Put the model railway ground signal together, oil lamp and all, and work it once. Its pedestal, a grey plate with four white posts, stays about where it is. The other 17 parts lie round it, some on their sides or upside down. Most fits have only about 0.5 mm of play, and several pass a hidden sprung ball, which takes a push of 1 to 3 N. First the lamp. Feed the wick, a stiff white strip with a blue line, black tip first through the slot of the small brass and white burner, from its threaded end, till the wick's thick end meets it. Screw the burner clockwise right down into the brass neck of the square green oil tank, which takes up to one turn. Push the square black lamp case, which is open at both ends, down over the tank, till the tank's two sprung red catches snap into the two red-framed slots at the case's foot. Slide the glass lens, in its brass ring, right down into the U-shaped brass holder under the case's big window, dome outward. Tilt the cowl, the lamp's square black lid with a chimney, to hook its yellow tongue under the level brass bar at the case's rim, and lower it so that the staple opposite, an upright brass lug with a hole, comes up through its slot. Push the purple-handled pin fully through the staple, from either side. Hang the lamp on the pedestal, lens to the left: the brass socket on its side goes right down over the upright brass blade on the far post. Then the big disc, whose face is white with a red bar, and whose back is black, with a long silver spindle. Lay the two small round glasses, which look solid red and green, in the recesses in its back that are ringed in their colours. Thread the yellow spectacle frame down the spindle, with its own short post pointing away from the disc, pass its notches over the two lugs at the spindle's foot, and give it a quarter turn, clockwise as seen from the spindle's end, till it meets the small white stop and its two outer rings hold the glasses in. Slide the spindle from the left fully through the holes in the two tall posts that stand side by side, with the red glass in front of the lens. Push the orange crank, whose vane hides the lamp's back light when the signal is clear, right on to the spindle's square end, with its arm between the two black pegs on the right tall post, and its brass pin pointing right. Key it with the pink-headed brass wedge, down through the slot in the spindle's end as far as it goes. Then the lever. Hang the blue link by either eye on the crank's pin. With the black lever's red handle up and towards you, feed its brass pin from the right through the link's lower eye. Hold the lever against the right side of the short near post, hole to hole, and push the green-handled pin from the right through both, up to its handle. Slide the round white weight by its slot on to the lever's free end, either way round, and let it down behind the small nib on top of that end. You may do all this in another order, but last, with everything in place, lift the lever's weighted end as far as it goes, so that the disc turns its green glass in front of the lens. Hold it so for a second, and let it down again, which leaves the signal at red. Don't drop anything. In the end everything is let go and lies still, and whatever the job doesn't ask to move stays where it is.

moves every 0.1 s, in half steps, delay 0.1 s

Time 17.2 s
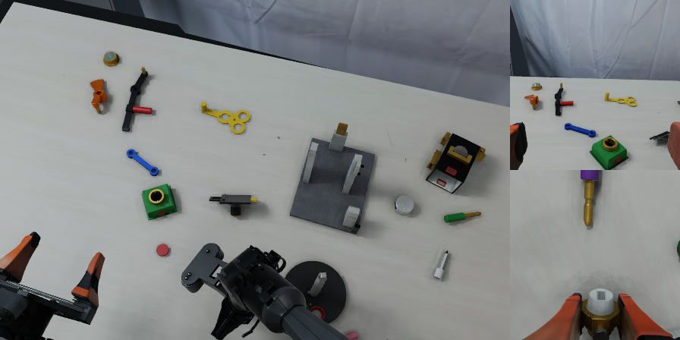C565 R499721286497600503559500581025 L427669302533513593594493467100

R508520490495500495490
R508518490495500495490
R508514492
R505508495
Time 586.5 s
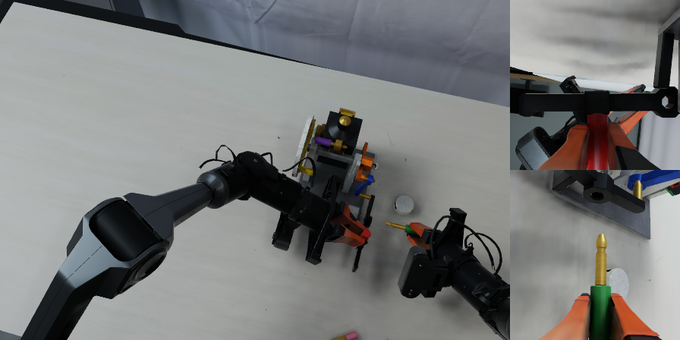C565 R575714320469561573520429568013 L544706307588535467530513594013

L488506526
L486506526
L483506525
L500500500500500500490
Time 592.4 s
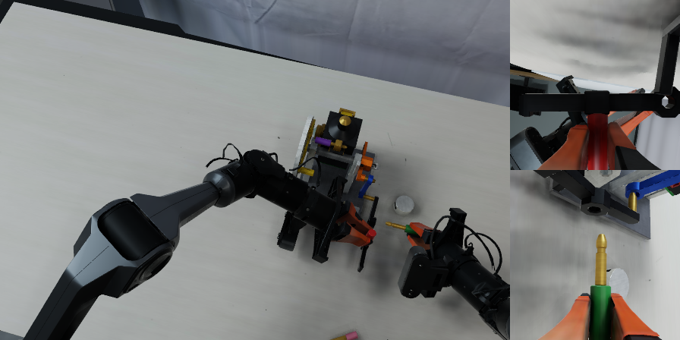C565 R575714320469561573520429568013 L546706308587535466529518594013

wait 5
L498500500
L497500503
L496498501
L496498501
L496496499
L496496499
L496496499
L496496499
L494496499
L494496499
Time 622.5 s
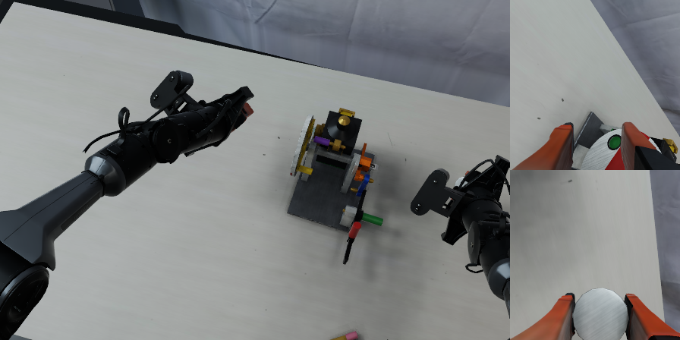C565 R596700337520567572538427557034 L489685364552564556567428519033

R423430514540462496490 L490488519537522532500
R414434509537460501490 L492488518537522532500
R434448508528472504490 L495490514526516523500
R433452502526472504490 L497488511526516523500
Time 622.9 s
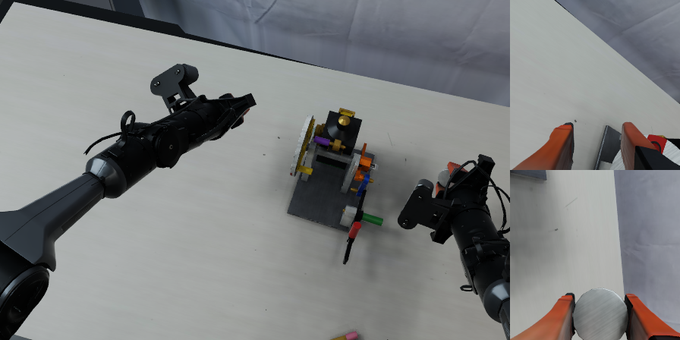C565 R584693338505553585526418550034 L487683368548562562580440498033

R426452493524470506490 L498488511527518524500
R433456494522472507490 L498488511524514521500
R425458487520468507490 L500486510526516521500
R419458480519466510490 L500486510528516522500
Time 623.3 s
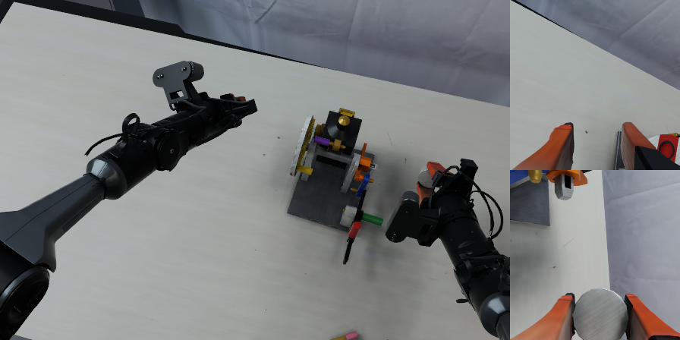C565 R573689336490546588523415547034 L486681370547560565585450485033

R425462479517470510490 L500486508526516521500
R420464474515468513490 L502484508526516521500
R418464468514468515490 L502484510526518523500
R425466469512470514490 L502484510526516521500
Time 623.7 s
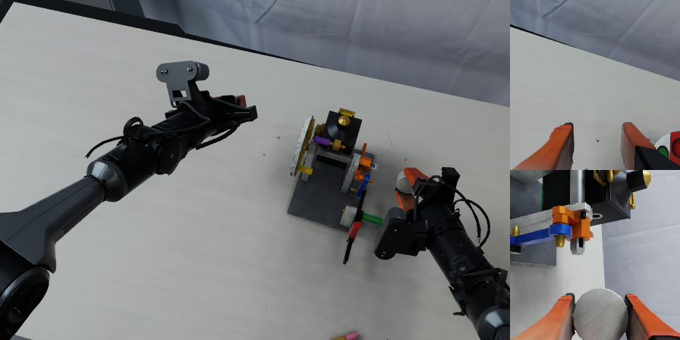C565 R561687332474541587520414546034 L486679371546557568588462472033

R421468464512468516490 L504486507524516523500
R420468458510466516490 L503488505524516523500
R424470457508468517490 L505490503522516522500
R430472457506470515490 L505486505524516521500
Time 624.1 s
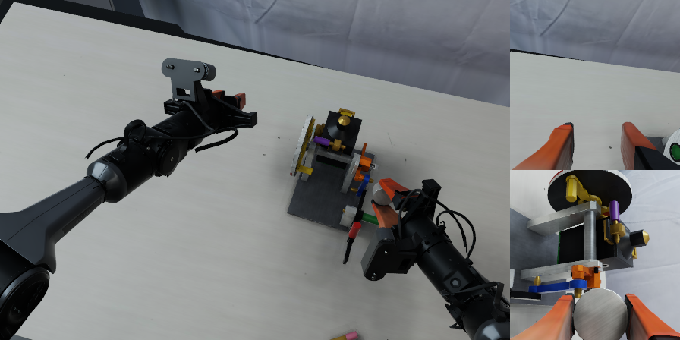C565 R551685326459536584520414547034 L487678372546556569589473463033

R439476459506474515490 L505484505523514517500
R447478461505476513490 L507484504520512516500
R455478468505480511490 L507484504517510512500
R460478473505482511490 L505484505515508511500
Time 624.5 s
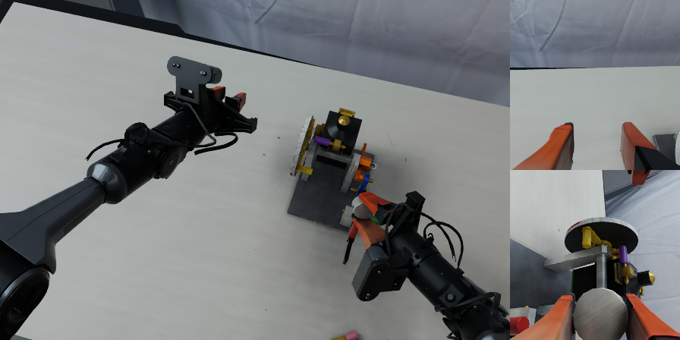C565 R542684320447533578519415549034 L488676373546553571588486454033

R469480481504486509490 L505486503512506507500
R479482489504490507490 L507484502520510514500
R486482493505494505490 L511480502528516520500
R490484494505496503490 L513478501533520527500
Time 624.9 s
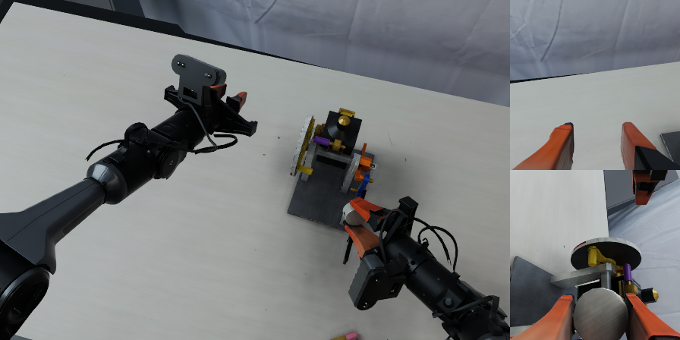C565 R540684319444532576519416550034 L489674373546551572585496448033

R491484496505496503490 L515476501534522529500
R491482498505496503490 L515476501536522528500
R493486498505496503490 L515476501536522528500
R496490499 L512482499526516521500
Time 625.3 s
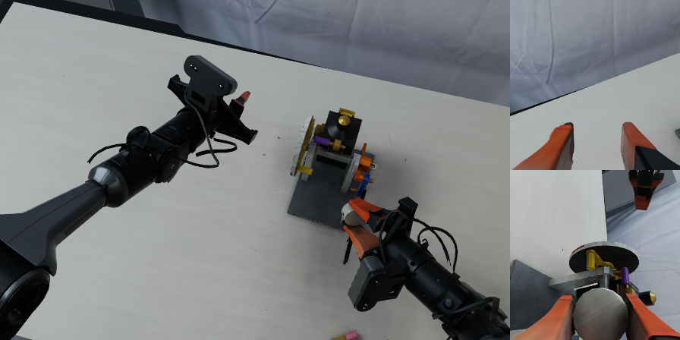C565 R539682318442531576519415549034 L491671373548546575578518439033

R498494500 L510486500515510511500
L506490499507506504500
L504492499
L504492501
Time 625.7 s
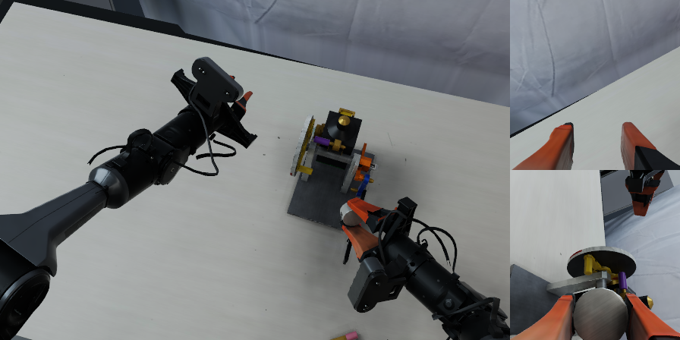C565 R539682318442530576519415549034 L493670373549544575573526437033

L504492501
L502492501
L502494501
L500494500
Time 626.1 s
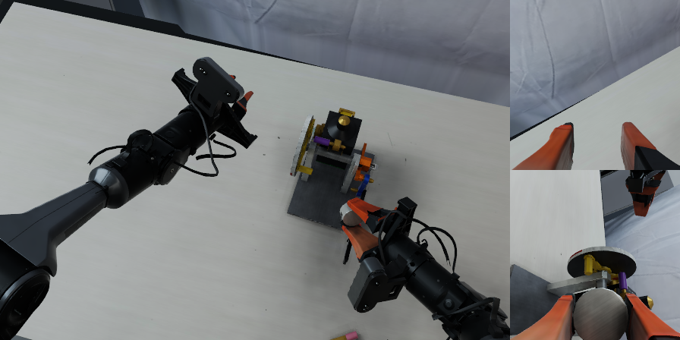C565 R539682318442530576519415549034 L493669373549544575573526437033

L500496500
hold
hold
L506496499510506508500
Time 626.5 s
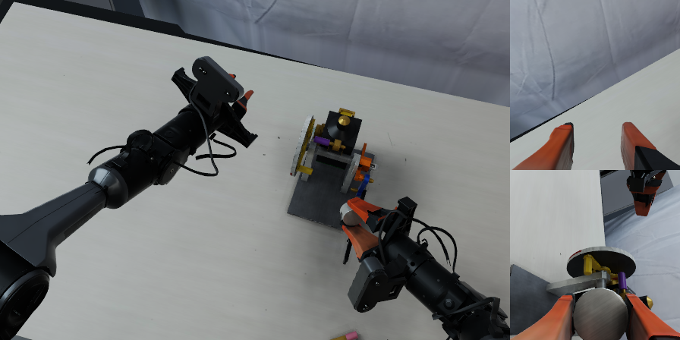C565 R539681318442530576519415548034 L493669373550543575573526437033

L511492495521514518500
L515490494529520526500
L517492492532524531500
L519492487532524531500
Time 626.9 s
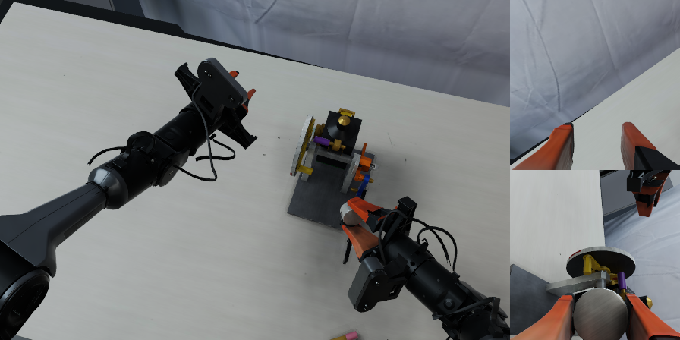C565 R539681318442530576519415548034 L496665372553538576562544435033

L519494485532524531500
L521496485532522531500
L520494483534522531500
L522494482534524529500
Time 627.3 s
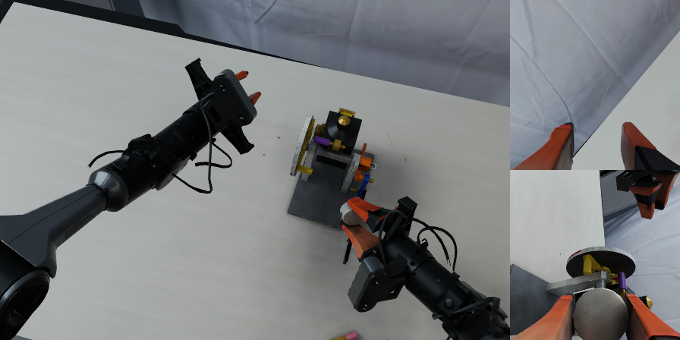C565 R539681318442530576519415548034 L500663369557533575544565438033

L522496480534524529500
L523496478534524529500
L521498476534524529500
L523500476533524527500
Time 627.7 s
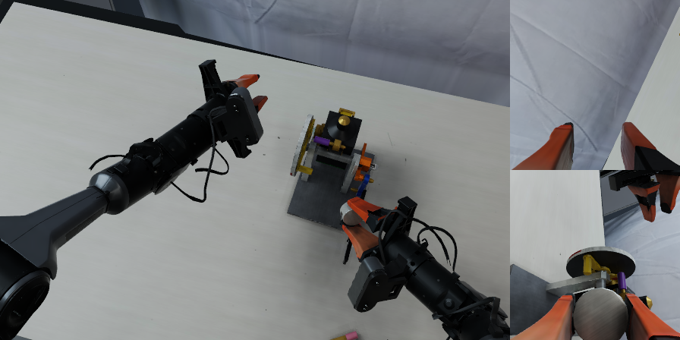C565 R539681318442530576519415548034 L505661365563528572525581447033

L524500473533524527500
L524500473533524527500
L524502472533524527500
L524504470533524527500
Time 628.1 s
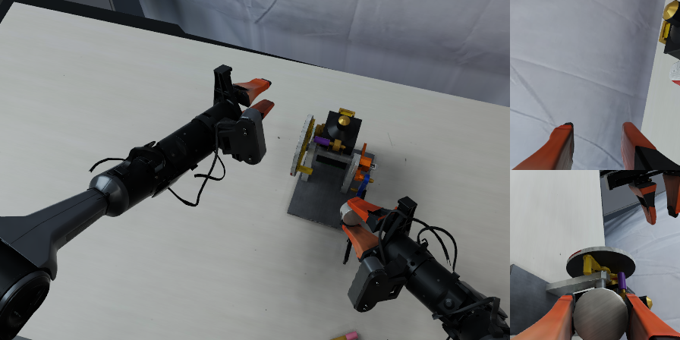C565 R539681318442530576519415548034 L509660360569524568508591460033

L525506467533524527500
L525506465535524526500
L525506465535524525500
L524508463535524525500
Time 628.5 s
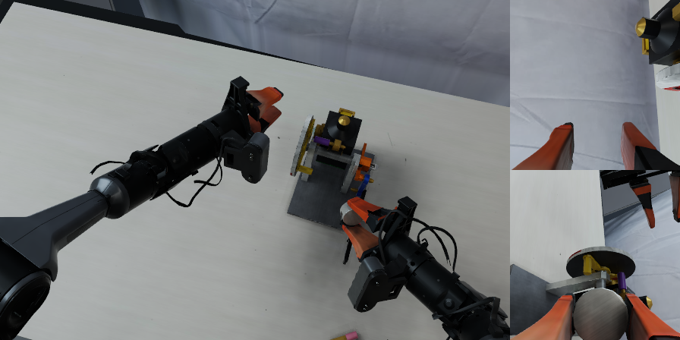C565 R539681318442530576519415548034 L514661353576521561489598481033

L524508461534526523500
L523510459534526523500
L525512457534526523500
L523514457536526522500
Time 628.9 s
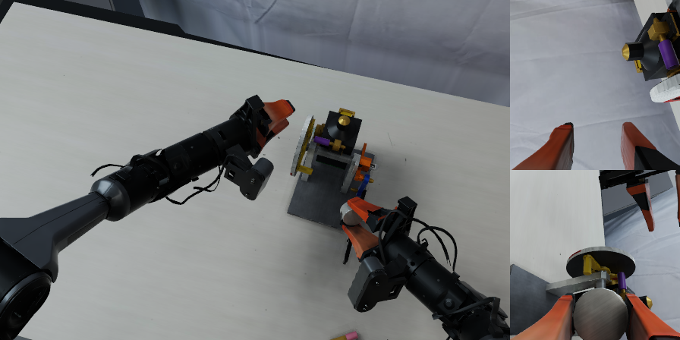C565 R539681318442530576519415548034 L518662346583518553476597503033

L522516456536526520500
L520516454536526520500
L519520452534528521500
L519522452533528519500
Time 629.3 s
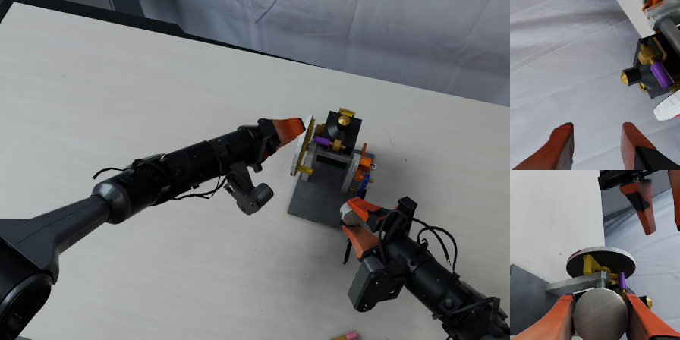C565 R539681318442530576519415548034 L521664337589517543469591527033

L519522450535528518500
L519524450535528518500
L516528449535528516500
L516530449535528516500
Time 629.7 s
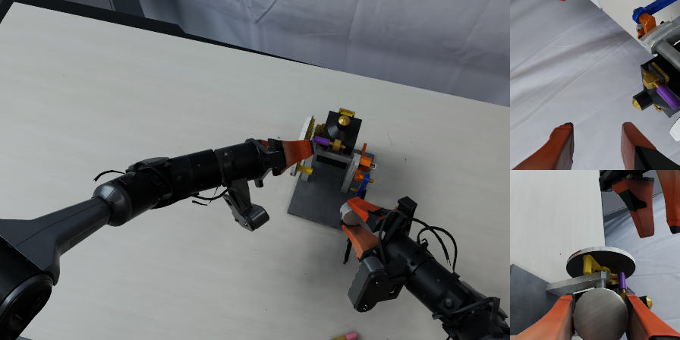C565 R539681318442530576519415548034 L523666329593517533469582547033

L516532447534530514500
L514534447534530514500
L513536445534530514500
L512538448532530513500
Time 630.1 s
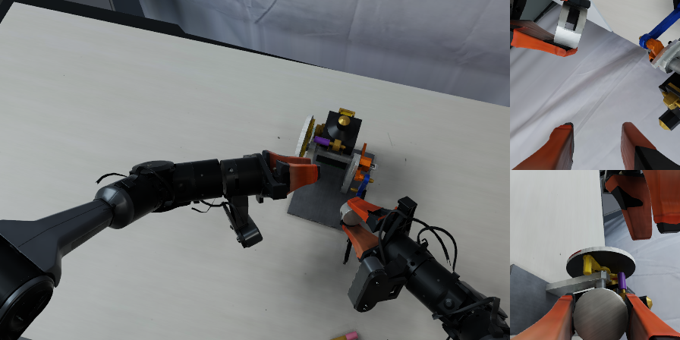C565 R539681318442530576519415548034 L524668320597517519474568569033

L511538452528526512500
L509536461521520509500
L511534470516516508500
L513532478512512507500
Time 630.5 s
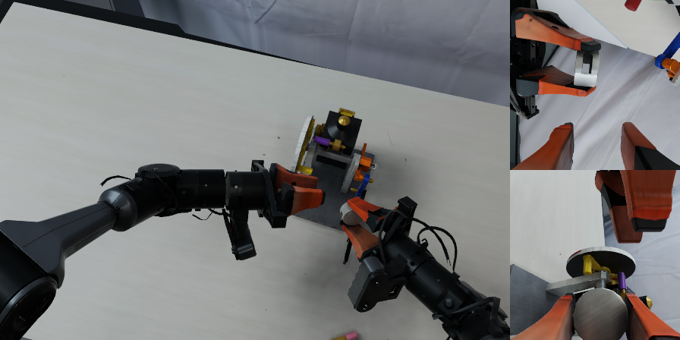C565 R539681318442530576519415548034 L525671313598518509482556581033

L512528483510510506500
L513524487509508504500
L514520488509508502500
L514520490509508502500
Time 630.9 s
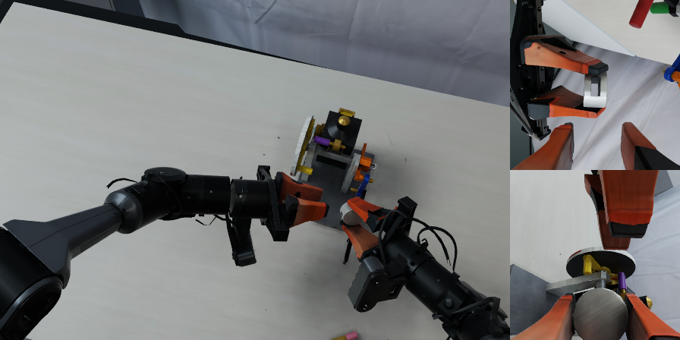C565 R539681318442530576519415548034 L526674310598520504486552585033

L514518490509508504500
L511516495505504503500
L508516498
L505516503
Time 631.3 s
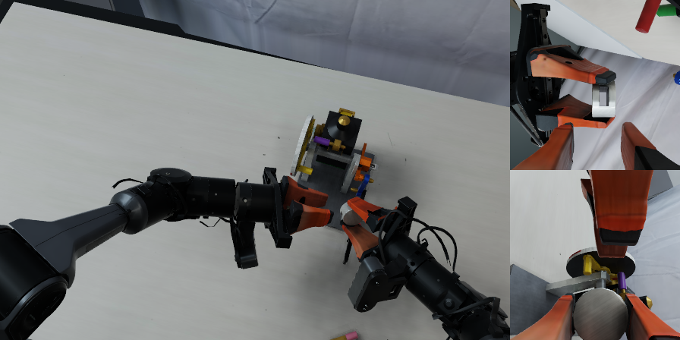C565 R539681318442530576519415548034 L528675308598520501489549587033

L503514505
L503514505
L503514505
L501512506
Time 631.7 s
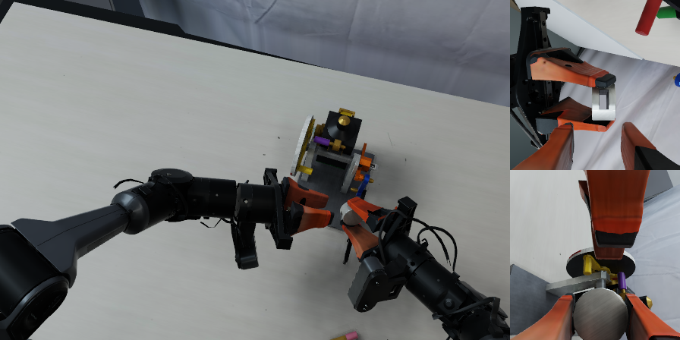C565 R539681318442530576519415548034 L528676308598521501489549587033

L501506504
L501502504
hold
hold
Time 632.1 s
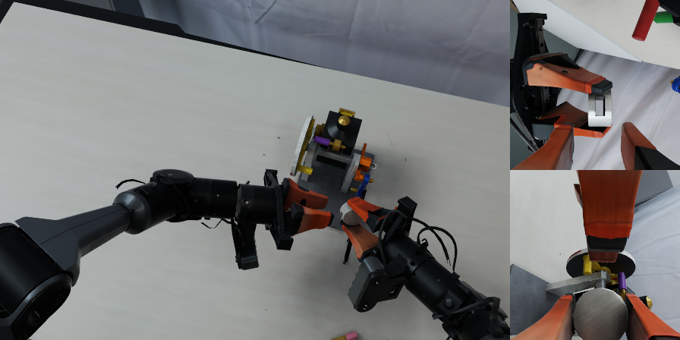C565 R539681318442530576519415548034 L528677308598521501489548587033

hold
hold
L519506502501498496500
L534510504501498494500
L533508502501498494500
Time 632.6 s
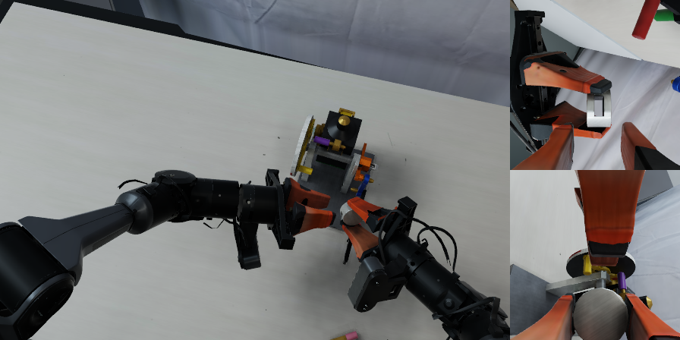C565 R539681318442530576519415548034 L530678308598519502489548587033

L530506503
L528504504
L525504502
L521506503
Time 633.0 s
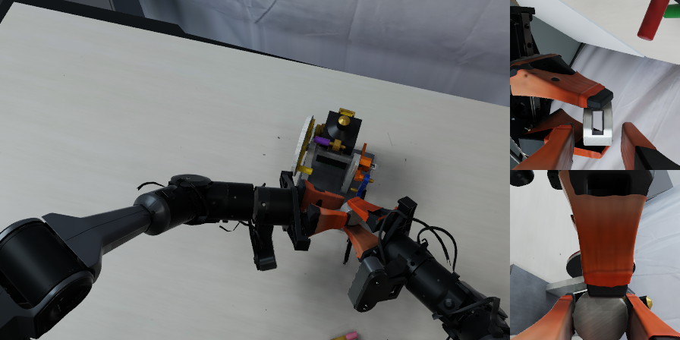C565 R539681318442530576519415548034 L536679309599517502490549587033

L513504501
L511504503
L513502503
L517504502
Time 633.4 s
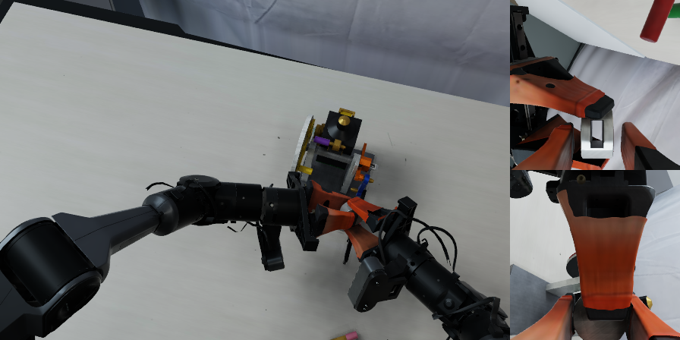C565 R539681318442530576519415548034 L538679309599517502490548587033

L515504501
L511502502
L506502501
hold
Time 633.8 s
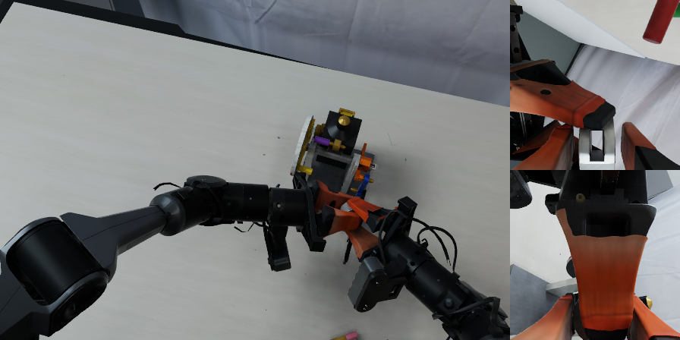C565 R539681318442530576519415548034 L540680309598517502490548587033

hold
hold
L499500502498498500466
L499500502498498500466
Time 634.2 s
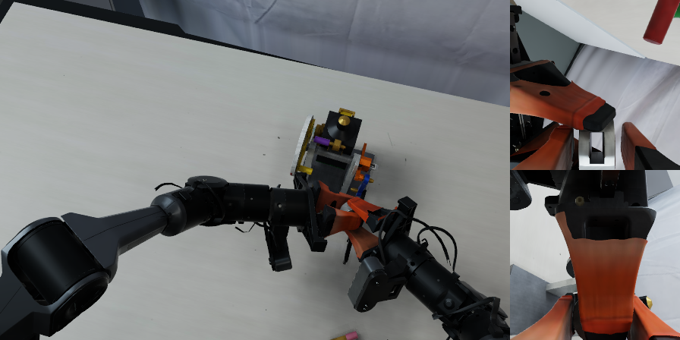C565 R539681318442530576519415548034 L540680309598517502490548587020

L499500502498498500481
L499500502498498500481
L499500502498498500481
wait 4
R500500500500500500514 L471494501499494502490
R500500500500500500512 L444488499497492503490
R502502500500500500510 L421488490495488505490
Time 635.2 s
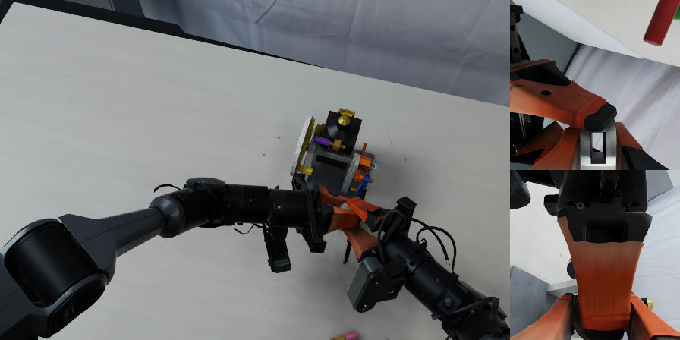C565 R538681318441529575519415548045 L537680308598520505486550585020

R504504501 L414482484495488505490
R504504501 L416484477498490507490
R513500493 L439504468495490514490
R519498485 L457528457493490522490
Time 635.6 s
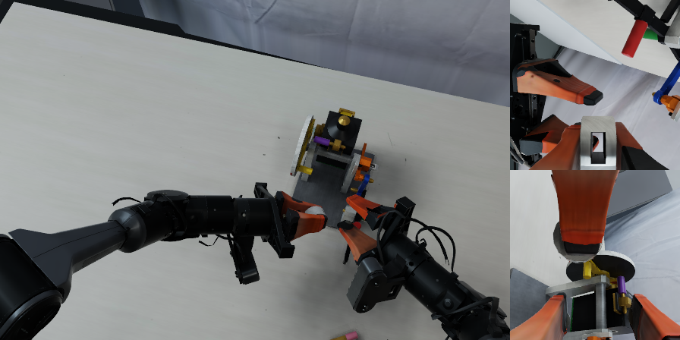C565 R539680318441529576519414547045 L523681305595529514472553580020

R515498484 L477526464495496520490
R515500470 L489538462495496524490
R519500458 L496546460494494528490
R514502466494500501500 L498534466497498521490
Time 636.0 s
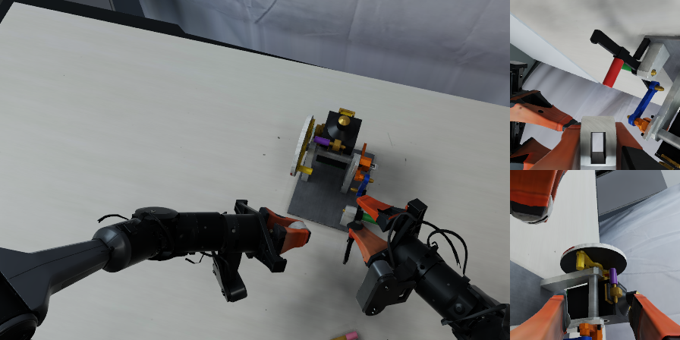C565 R543678315442528577519413546045 L520690300587546517458552575020

R528496471494506501500 L498540466498496525490
R547490474496514499500 L497546464499494529490
R566484482496524499500 L494556460501490537490
R574484492496532499500 L492560459504490540490
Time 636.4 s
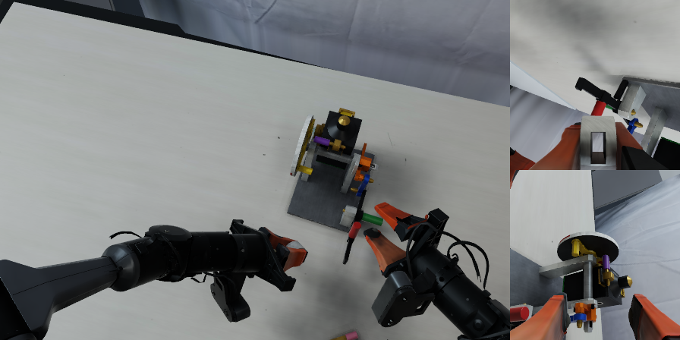C565 R551673312449527582522412543045 L519700295575562522444543570020

R581486501494538501500 L489554464505488538490
R586486506494542501500 L488546468508488535490
R567492506495536503500 L495528479508492525490
R569488506495538505500 L495524481512492524490
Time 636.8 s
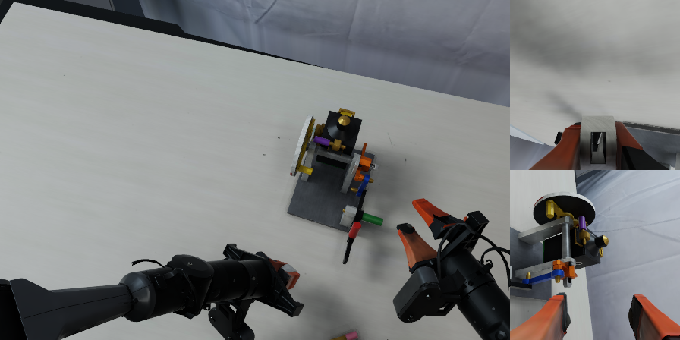C565 R563669313466528590529412538045 L517708289559575529430529566020

R576484506498542507500 L493526479515490527490
R563488503497534505500 L496520484513492521490
R568484502498536507500 L494514485518490522490
R576478500498540509500 L492510483521488526490
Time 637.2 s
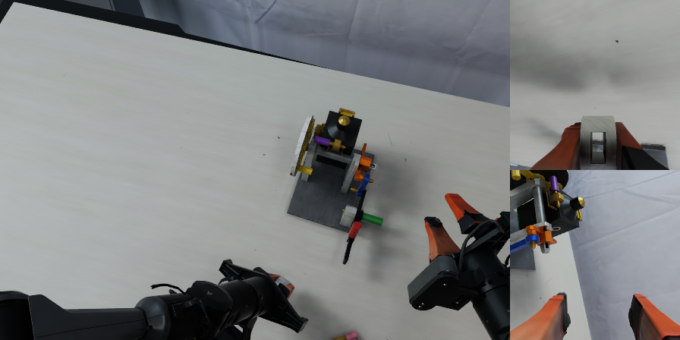C565 R573666313482527595538413532045 L515712286545581539422515560020

R562484499498532509500 L496504491519492520490
R565482497500536510500 L493498489523490519490
R572478491501540512500 L495494487528486520490
R583474484500546516500 L501482485533480519490
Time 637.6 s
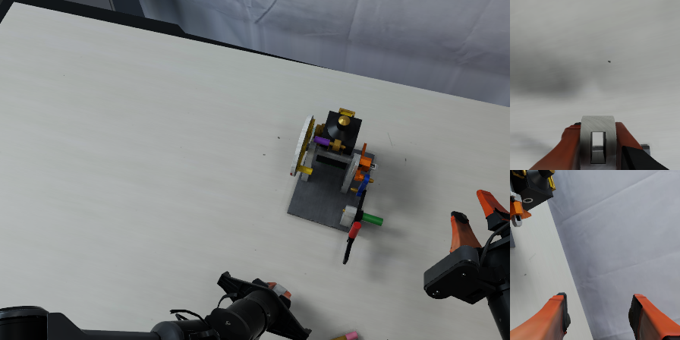C565 R582662313497525597545414524045 L513714284533580550416500555020

R586472481500550518500 L507472486537480516490
R579478477501548520500 L537462493534478506490
R574480474501546520500 L562458499532478496490
R554488479500532516500 L556468503523484494490
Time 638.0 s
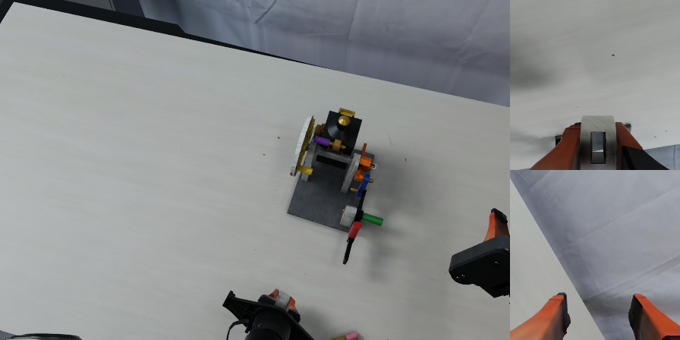C565 R594657309520524595557418509045 L518711282520571567410487541020

R544492477500528516500 L561476516514490490490
R539494476500528516500 L571482528508494490490
R543494473500530518500 L585484535506496484490
R532496480499522515500 L561486531506498490490
